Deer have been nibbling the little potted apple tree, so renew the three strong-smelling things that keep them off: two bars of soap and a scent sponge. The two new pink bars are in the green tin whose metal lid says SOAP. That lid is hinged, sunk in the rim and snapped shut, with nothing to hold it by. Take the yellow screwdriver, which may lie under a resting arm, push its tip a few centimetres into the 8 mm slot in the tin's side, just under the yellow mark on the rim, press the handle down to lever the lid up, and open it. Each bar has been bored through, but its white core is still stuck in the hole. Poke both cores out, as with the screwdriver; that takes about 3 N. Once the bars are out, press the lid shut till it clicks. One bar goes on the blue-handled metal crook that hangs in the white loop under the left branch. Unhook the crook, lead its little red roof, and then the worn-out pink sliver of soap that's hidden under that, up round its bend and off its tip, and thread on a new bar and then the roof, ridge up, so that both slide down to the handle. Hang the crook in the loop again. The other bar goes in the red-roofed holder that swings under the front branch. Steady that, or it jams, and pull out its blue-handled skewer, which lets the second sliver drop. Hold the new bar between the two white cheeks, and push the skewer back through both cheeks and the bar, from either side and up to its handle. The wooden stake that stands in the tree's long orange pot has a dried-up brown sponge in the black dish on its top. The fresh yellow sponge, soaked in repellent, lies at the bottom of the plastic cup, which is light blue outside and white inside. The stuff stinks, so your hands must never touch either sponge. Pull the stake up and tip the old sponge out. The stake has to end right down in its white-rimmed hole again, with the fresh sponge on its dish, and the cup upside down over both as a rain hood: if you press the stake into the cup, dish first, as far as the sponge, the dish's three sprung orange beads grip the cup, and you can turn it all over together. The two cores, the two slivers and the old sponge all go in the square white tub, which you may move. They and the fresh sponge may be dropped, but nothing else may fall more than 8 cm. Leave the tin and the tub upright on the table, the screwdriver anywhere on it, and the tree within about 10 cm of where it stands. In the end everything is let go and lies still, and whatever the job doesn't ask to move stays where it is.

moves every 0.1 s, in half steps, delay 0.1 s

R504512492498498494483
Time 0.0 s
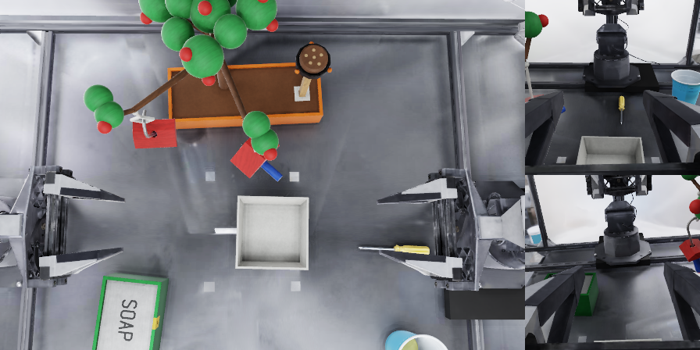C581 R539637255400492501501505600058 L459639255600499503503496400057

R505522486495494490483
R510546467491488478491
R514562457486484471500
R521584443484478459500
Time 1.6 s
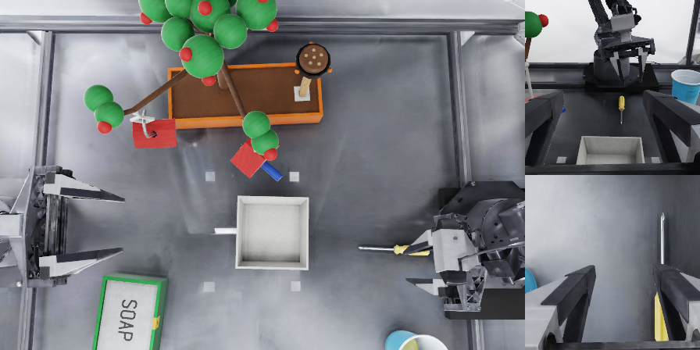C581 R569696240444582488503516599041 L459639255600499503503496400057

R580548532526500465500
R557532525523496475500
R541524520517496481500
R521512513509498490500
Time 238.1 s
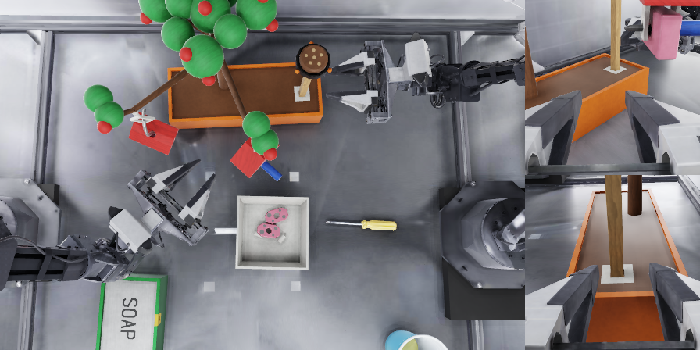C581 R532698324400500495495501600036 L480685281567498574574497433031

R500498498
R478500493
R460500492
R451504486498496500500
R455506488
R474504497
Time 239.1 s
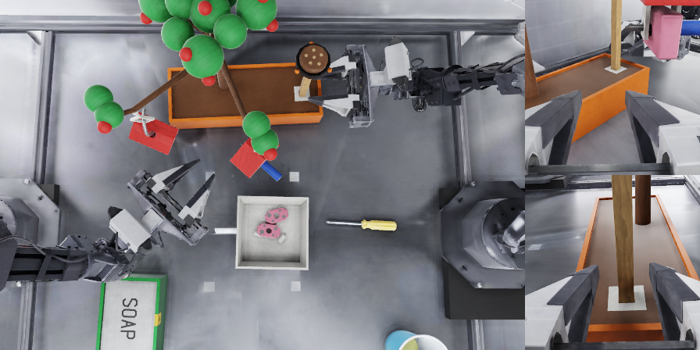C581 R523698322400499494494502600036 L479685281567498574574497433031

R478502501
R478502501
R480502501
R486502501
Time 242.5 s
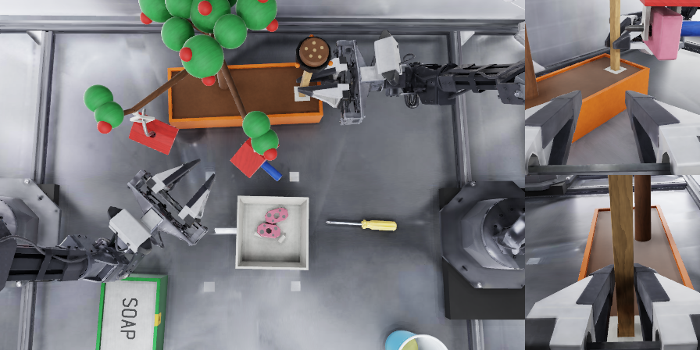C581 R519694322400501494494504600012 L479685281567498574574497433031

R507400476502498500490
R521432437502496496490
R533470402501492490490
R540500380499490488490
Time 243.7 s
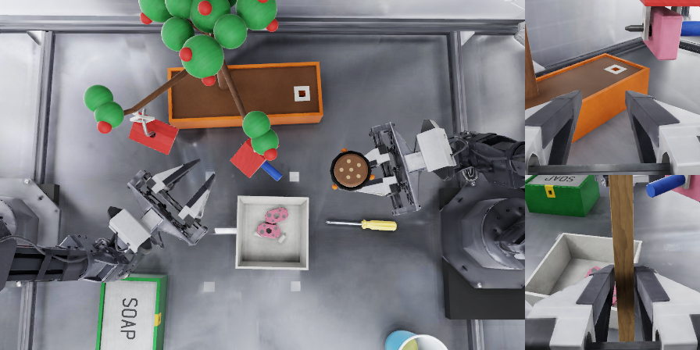C581 R535681271405515474474503597012 L479685281567498574574497433031

R513522477529506486490
R503524514535516482490
R499526524537520482490
R497528528537520480490
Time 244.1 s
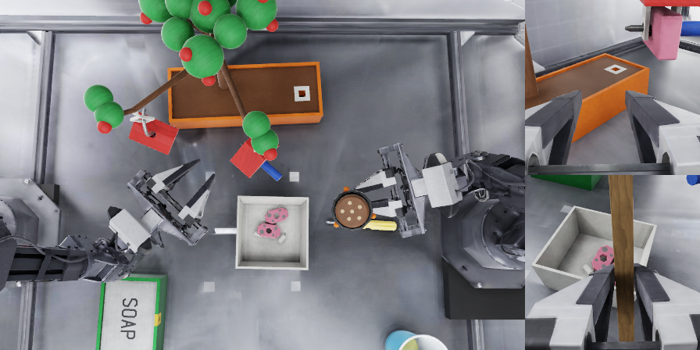C581 R537684267406526480476486596012 L479685281567498574574497433031

R497530528535520476490
R501532524533518472490
R503534522532516468490
R505534516528514465490
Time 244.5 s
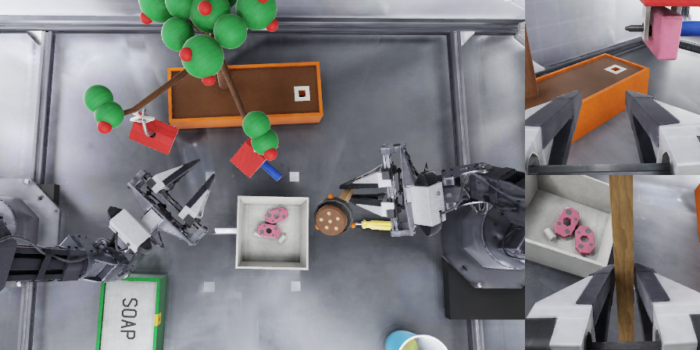C581 R537688271409542498483467593012 L479685281567498574574497433031

R505532512524512463490
R506530510520510459490
R506528508518510457490
R508518504516510455490
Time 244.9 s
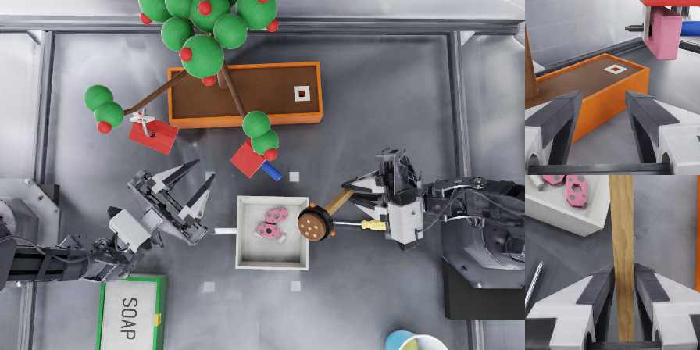C581 R539693273420559510480458589012 L479685281567498574574497433031

R510512497512508453490
R512508491504508454490
R511508489496512454490
R509506488492512452490
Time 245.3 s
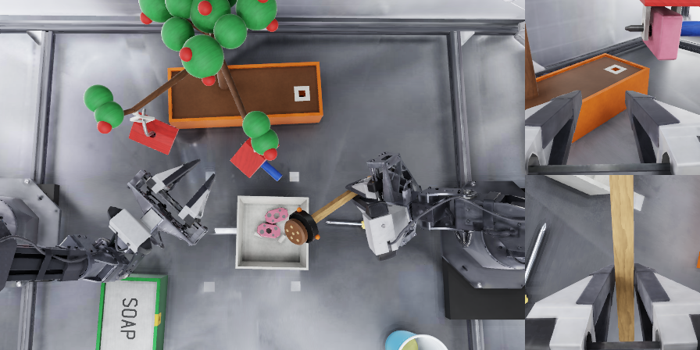C581 R542696272443579520472458587012 L479685281567498574574497433031

R507502488492510452490
R505496486488508453490
R503492484486508455490
R501490484482508455490
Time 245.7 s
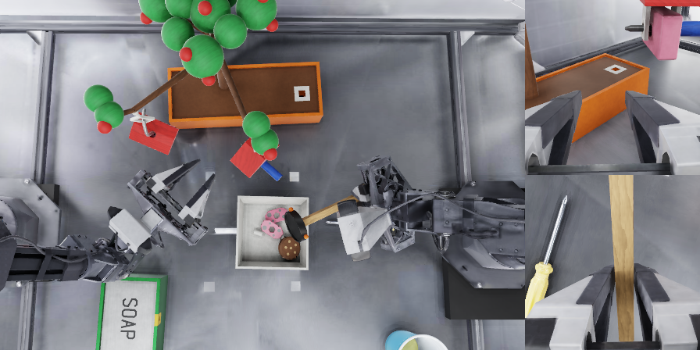C581 R545696270468593517468472591012 L479685281567498574574497433031

R501490484480508457490
R499488486478508457490
R499488490476508457490
R498494496483506473490
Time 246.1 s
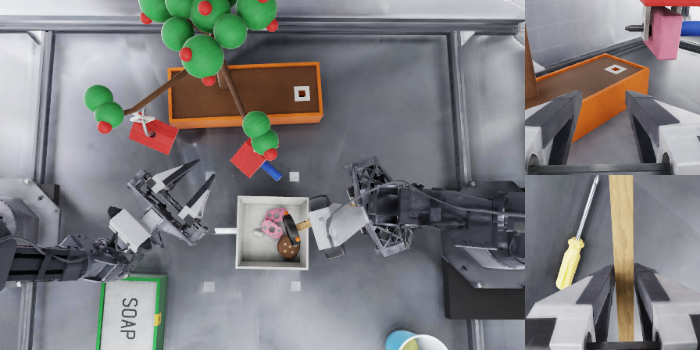C581 R546693266494600506468492594012 L479685281567498574574497433031

R498498500491504488490
R496500504
R494502504
R494502506
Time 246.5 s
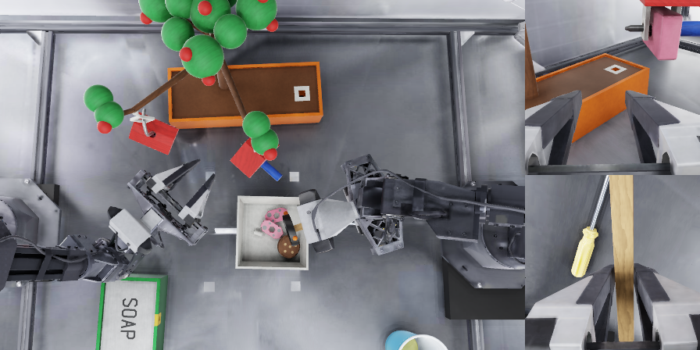C581 R546693265502600501470500595012 L479685281567498574574497433031

R494502506
R494500506
R494500506
R494500506
R494500506
R494500506
R496502504
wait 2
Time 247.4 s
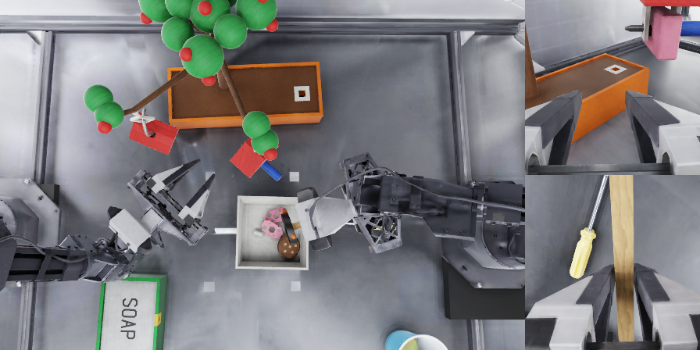C581 R546693266503600501470500595012 L479685281567498574574497433031

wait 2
R500486500
R500472498498502500490
R502444494496506502490
R502422492496508504490
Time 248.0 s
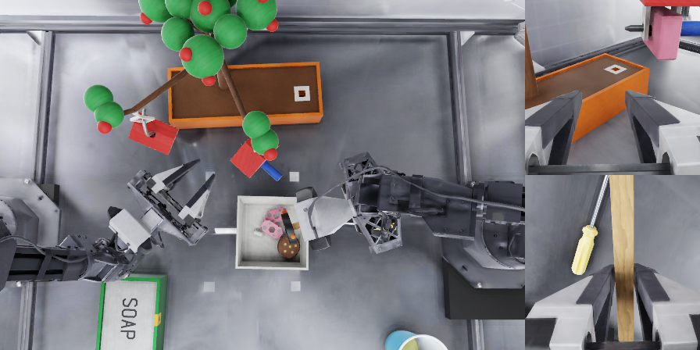C581 R546690265504600500470502595012 L479685281567498574574497433031

R509420476486526509490
R514428459477542511490
R518442451469550512490
R517452447466550510490
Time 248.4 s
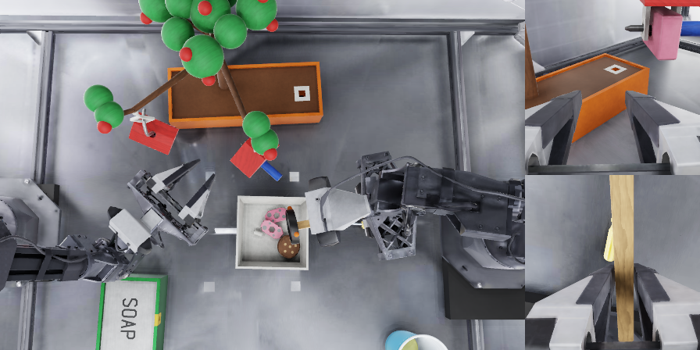C581 R547678260499599490486510599012 L479685281567498574574497433031

R521460445464550506490
R525466443462550502490
R525468443460548500490
R525468443460548498490
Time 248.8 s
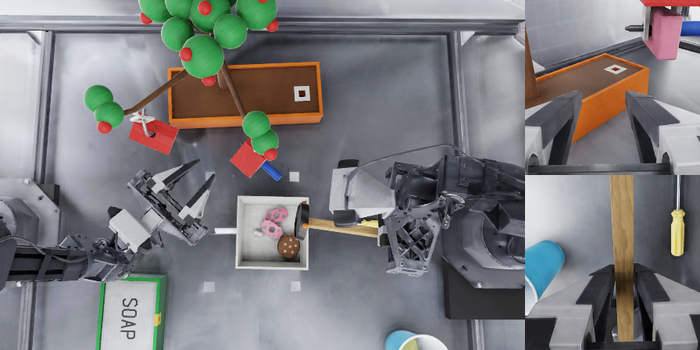C581 R550670251489595471516531594012 L479685281567498574574497433031

R525468441458546496490
R527468439456544494490
R527468439453542490490
R527468439453540488490
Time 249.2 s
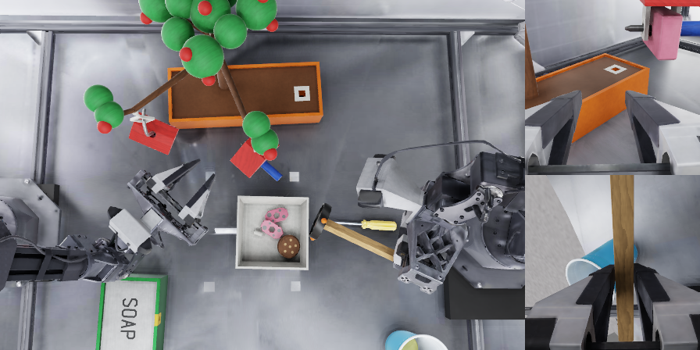C581 R554664241480585452542552575012 L479685281567498574574497433031

R525468439451538486490
R525466439449536485490
R525466439447532481490
R525466437447528479490
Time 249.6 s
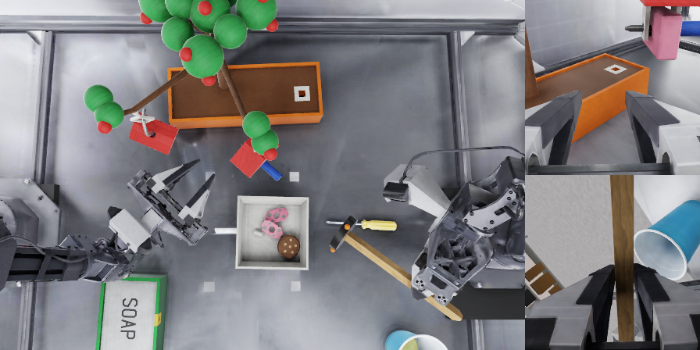C581 R558657231472571435561565545012 L479685281567498574574497433031

R523466437447524475490
R525466437447520473490
R525468439446514469490
R527466437444508467490
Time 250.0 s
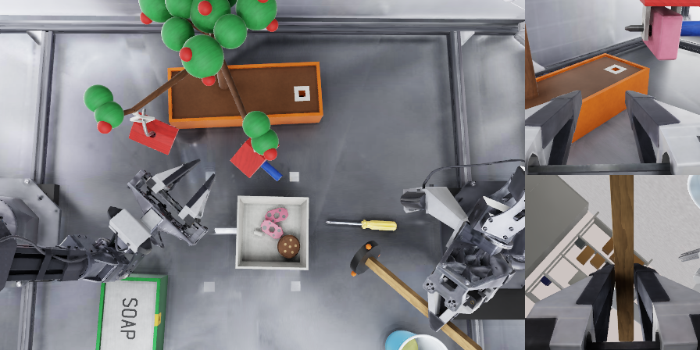C581 R561650221469553421575564513012 L479685281567498574574497433031

R527468437446502463490
R527466439448498461490
R527468441450494456490
R525470445452490454490
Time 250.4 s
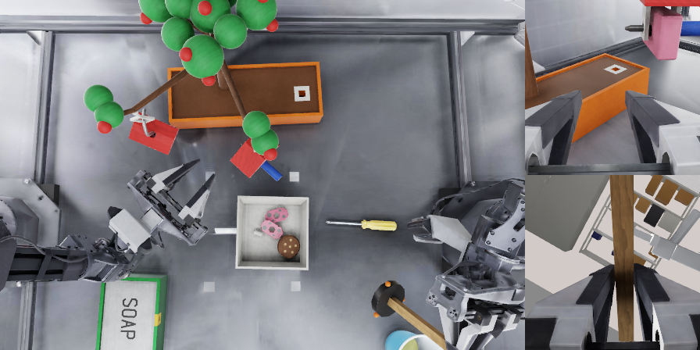C581 R565643211475532409587548493012 L479685281567498574574497433031

R525472447456486452490
R523474447457484450490
R525488449459482448490
R526500451461480448490
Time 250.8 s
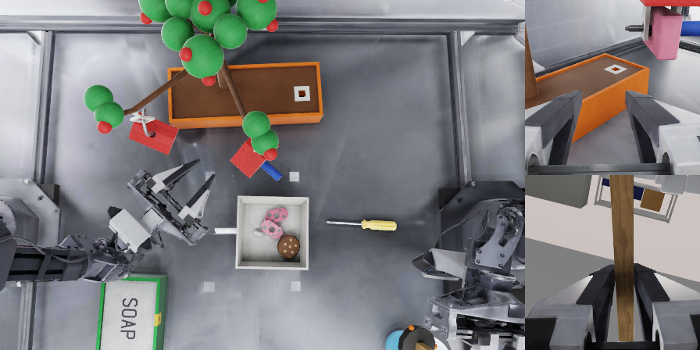C581 R568638203486515402596524490012 L479685281567498574574497433031

R516528467474486463490
R511548481485492477490
R506548492493496486490
R508538494495496490490
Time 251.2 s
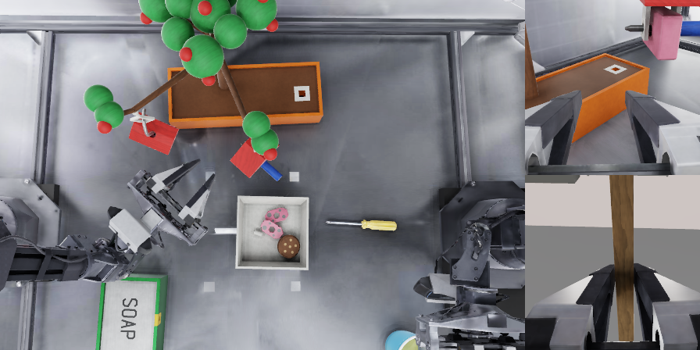C581 R571641197496501400600503496012 L479685281567498574574497433031

R508522496496496492490
R508512496496498492490
R508506496496498494490
R508506496498498494490
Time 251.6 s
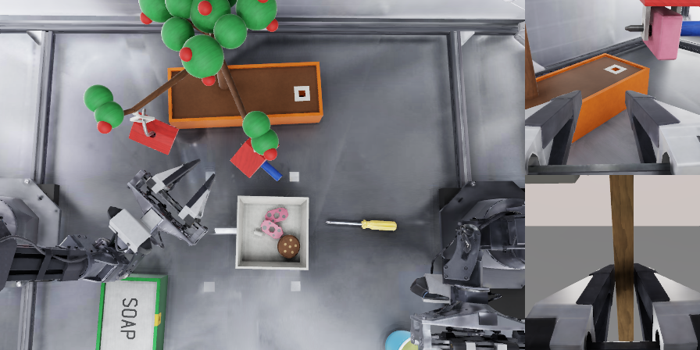C581 R571645197496500400600501496012 L479685281567498574574497433031

R508506496
R508506496
R508506498
R508504498
R508504498
R508504498
R508504498
R508504498
R506504498
R504502498
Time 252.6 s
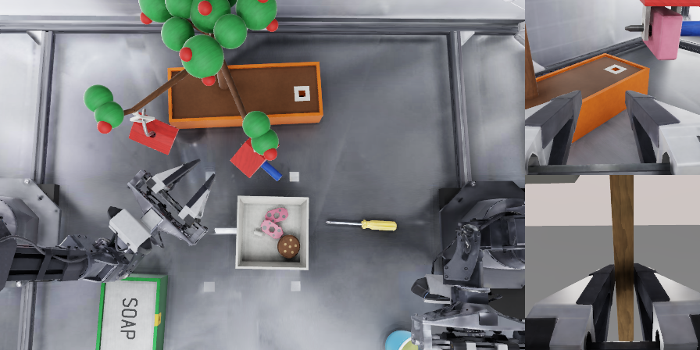C581 R571645196497500400600500497012 L479685281567498574574497433031

hold
hold
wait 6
R500516498
R502530496502500502490
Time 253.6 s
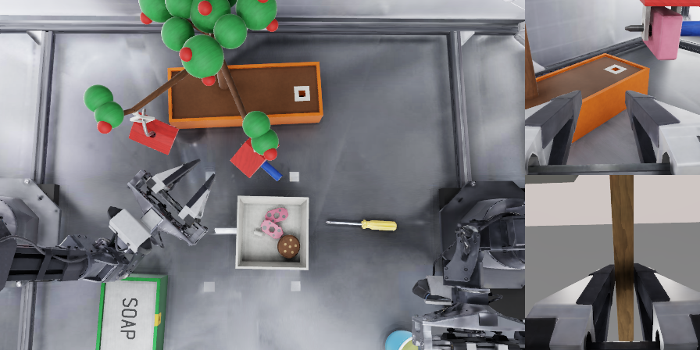C581 R571646196497499400600498497012 L479685281567498574574497433031

R500540496
R500544496504500502490
R500556498
R502566500
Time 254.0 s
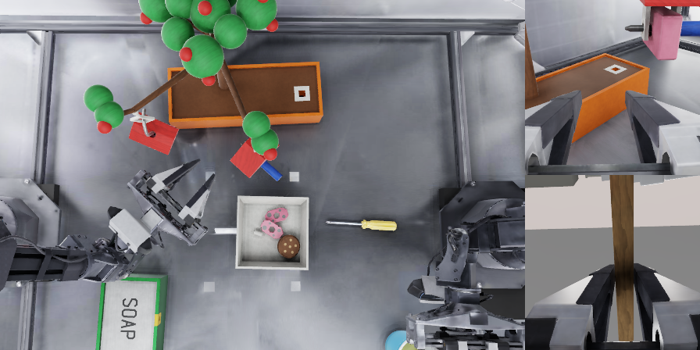C581 R572651195498500400600498498012 L479685281567498574574497433031

R502572500
R502572500
R504570500
R506566500
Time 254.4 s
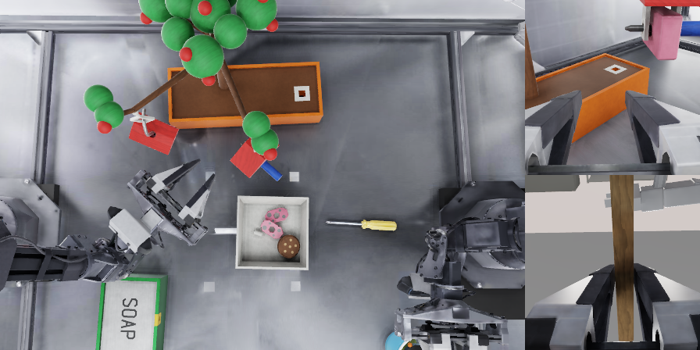C581 R571665195497501400600499497012 L479685281567498574574497433031

R506544502
R508532502
R508528502
R506528502
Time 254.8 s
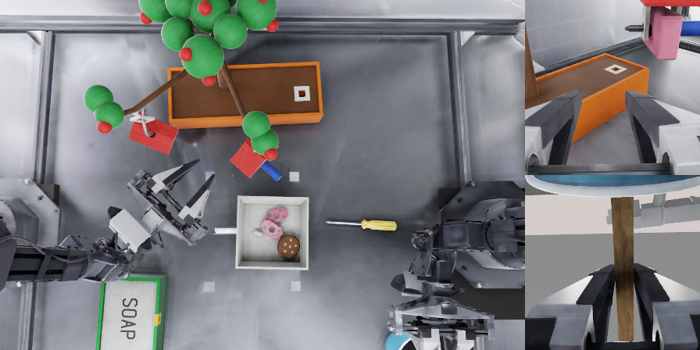C581 R571673195497501400600498497012 L479685281567498574574497433031

R506524502
R504522502
R506522502
R506514502
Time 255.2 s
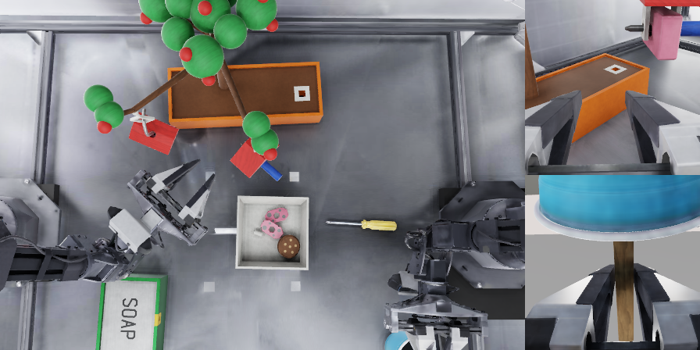C581 R571677195497500400600498497012 L479685281567498574574497433031

R506514502
R506516502
R508516502
R506514502
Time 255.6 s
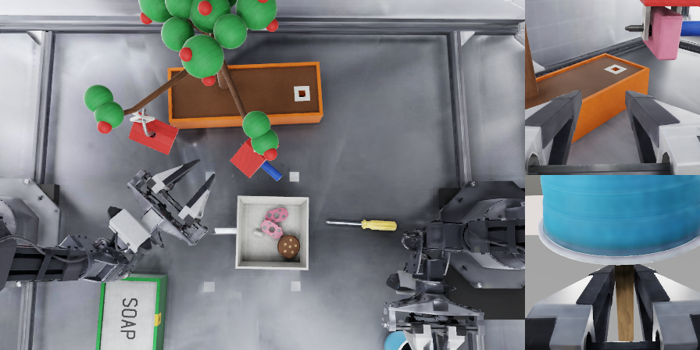C581 R571680195496500400600498496012 L479685281567498574574497433031

R506516502
R506514502
R506510502
R504504502
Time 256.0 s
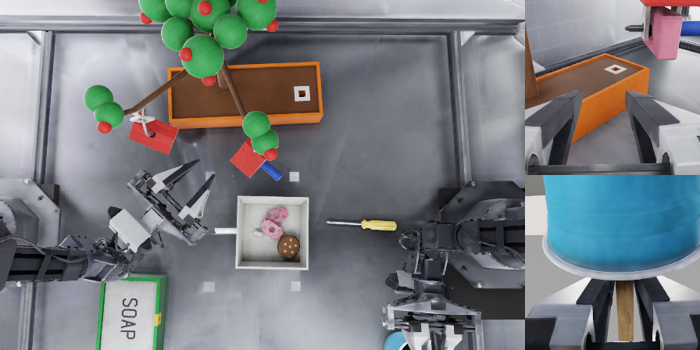C581 R571682195496500400600498496012 L479685281567498574574497433031

R506504502
R506504502
R506504502
R506504502
R506504502
R506504502
R506504502
R506504502
R504504502
R502502502
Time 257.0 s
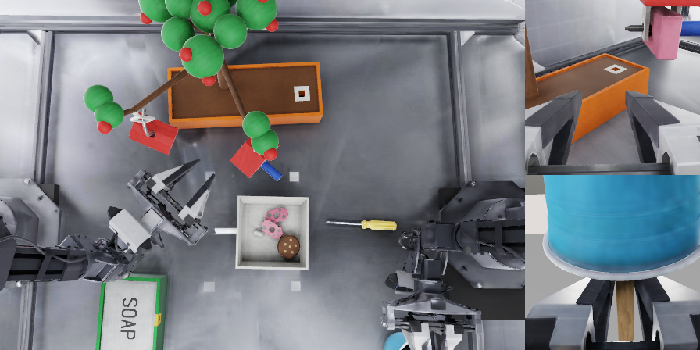C581 R571682195496499400600498496012 L479685281567498574574497433031

hold
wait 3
R502504500
R500508500
R500512500
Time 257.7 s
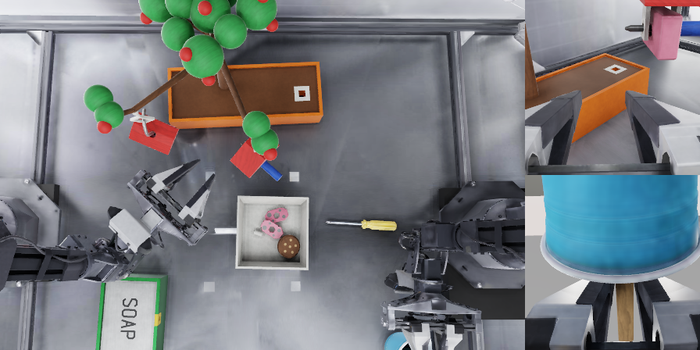C581 R571682195497500400600499497012 L479685281567498574574497433031

R500512500
R500508500
R500506500
R502506500
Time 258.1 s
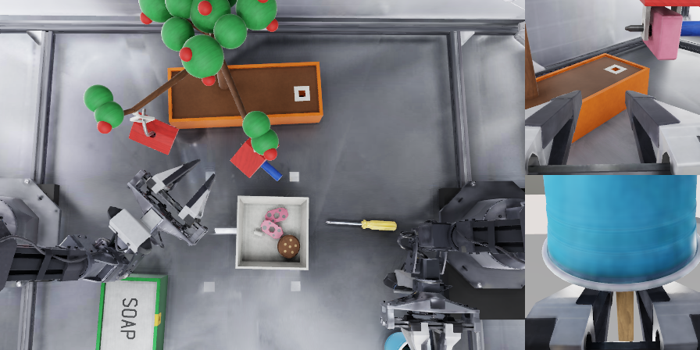C581 R571683195497500400600500497012 L479685281567498574574497433031

R500504500
R500504500
R502504500
R500504500
R500504500
R500504500
R502504500
R502504500
R502504500
R502504500
R502504500
R500504500
R500504500
R500504500
R502504500
R502494500
R502486500
R500468500
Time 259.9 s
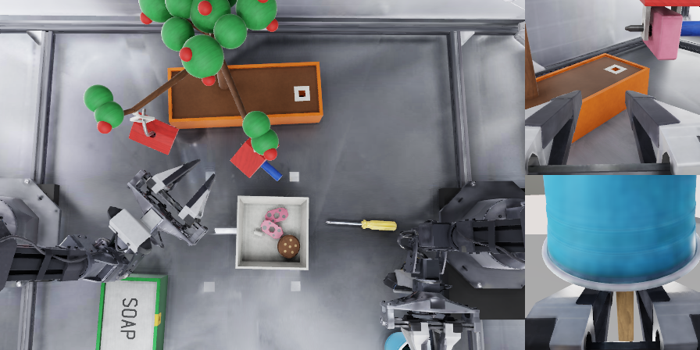C581 R571683195497501400600499497012 L479685281567498574574497433031

R500450500
R500422500
R500404500
R498388502498502506490
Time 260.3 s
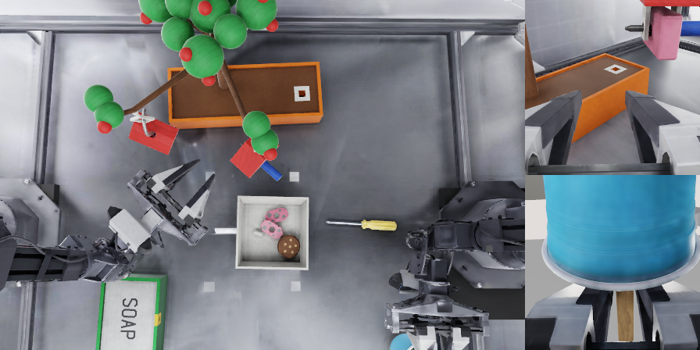C581 R572675195498502400600497498012 L479685281567498574574497433031

R494378504501504510490
R479406525515516521490
R464438544528530531490
R455476558536536536490
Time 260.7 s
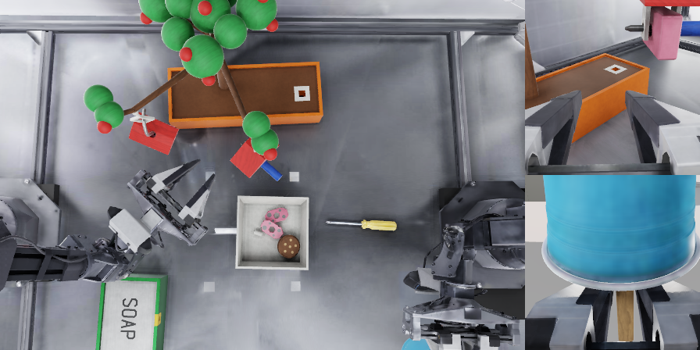C581 R571659198492509401600504493012 L479685281567498574574497433031

R451496561538536536490
R451510563542532532490
R449514565544532530490
R447516569545530528490
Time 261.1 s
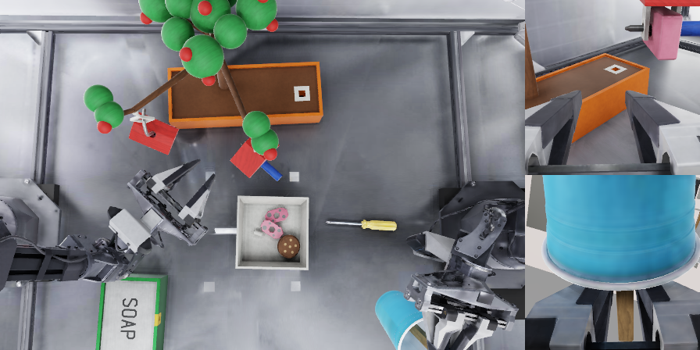C581 R564661209469530410593528477012 L479685281567498574574497433031

R446518573547528528490
R442518579551526525490
R440518581555522523490
R440518585557518521490
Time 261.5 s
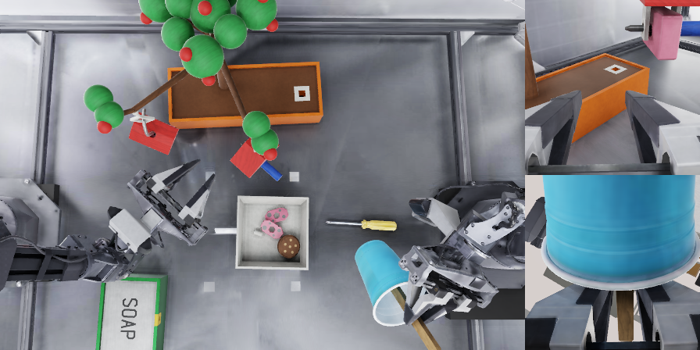C581 R557667220452548427585545473012 L479685281567498574574497433031

R442518585557516519490
R444514585559514521490
R444514585561510521490
R448508581561504521490
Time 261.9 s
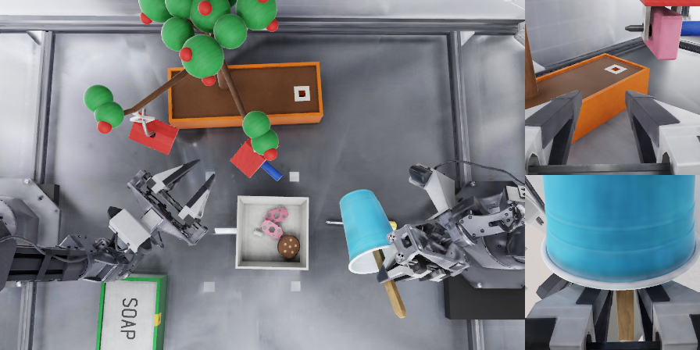C581 R548674237438565457576563486012 L479685281567498574574497433031

R450506577561502519490
R452502575561500521490
R454500572563498521490
R458498572563494521490
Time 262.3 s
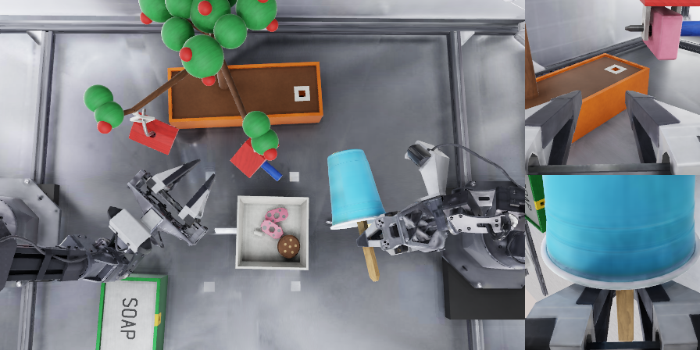C581 R541678252431570484570571509012 L479685281567498574574497433031

R461500570563494519490
R467500570563492519490
R469498568561492519490
R471498570561490517490
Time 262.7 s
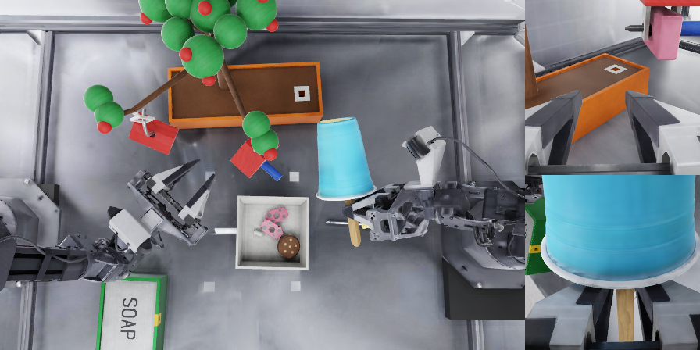C581 R536678265423564508561569538012 L479685281567498574574497433031

R472496574563490517490
R474494579563490517490
R472492584563490517490
R469494590561486515490
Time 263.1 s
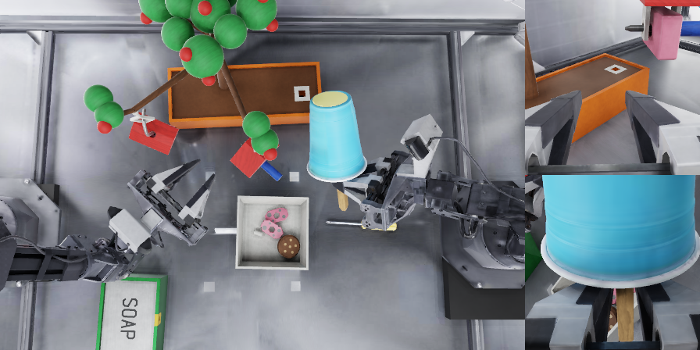C581 R532679276418552523553557563012 L479685281567498574574497433031

R469496594561482515490
R465494604557476519490
R462490610553470521490
R460486612547464528490
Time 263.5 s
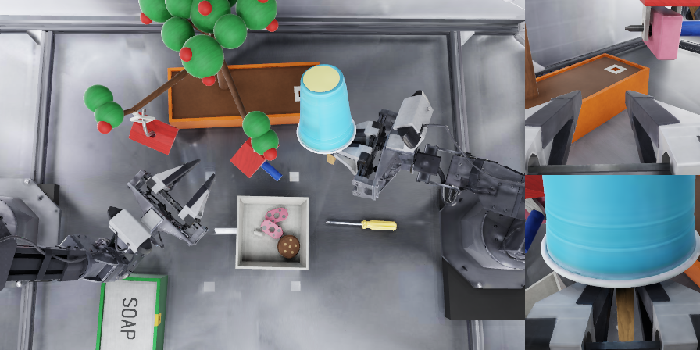C581 R527680295411533530540530587012 L479685281567498574574497433031

R460486610542458532490
R463484600536454534490
R469484590532452534490
R479502563523462529490
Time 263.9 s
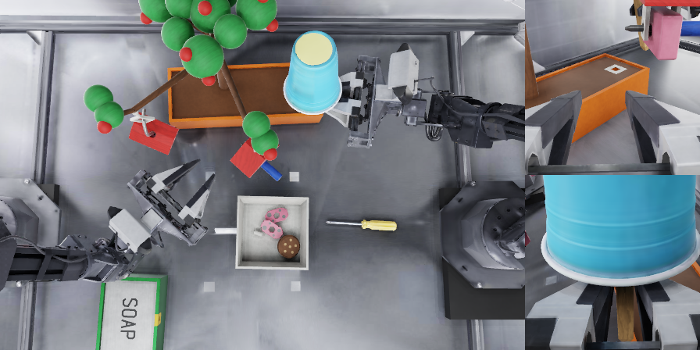C581 R522680312402515515517514598012 L479685281567498574574497433031

R486522541517474521490
R489522523511484513490
R491512516508490510490
R495496514506496508490
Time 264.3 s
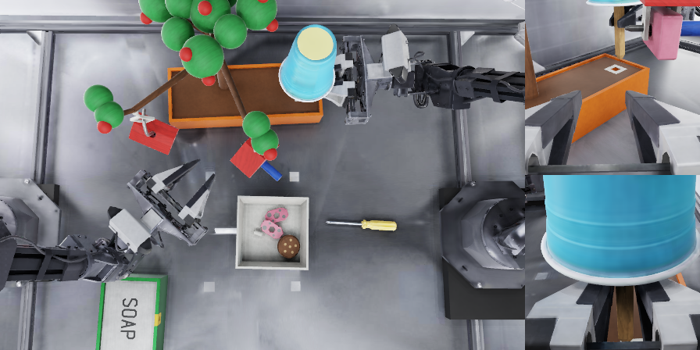C581 R519685320400503497497505600012 L479685281567498574574497433031

R497488512504500506490
R497484510504500506490
R494482508504500506490
R496484508
